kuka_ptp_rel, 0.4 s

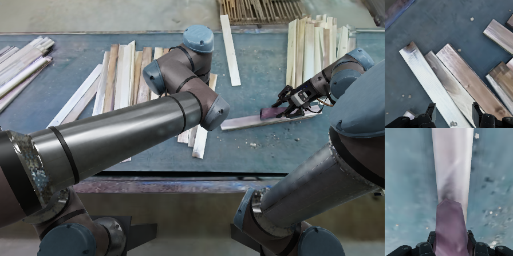R joints 57 -74 113 -109 -69 -135, 486 -348 72, -7 50 -86, -99 -14 0, 45. L joints 42 -76 105 -118 -90 -3, 462 -11 140, 0 0 -100, 70 72 -1, 54. Camera 71 -3 767, 43 1 -90, 1 -100 -1

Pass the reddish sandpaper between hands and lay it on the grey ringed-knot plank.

R: PTP_REL {A1 0.01, A2 1.20, A3 0.80, A4 -2.00, A5 0.00, A6 0.01}
R: GRIP(5.2)
L: GRIP(54.3)
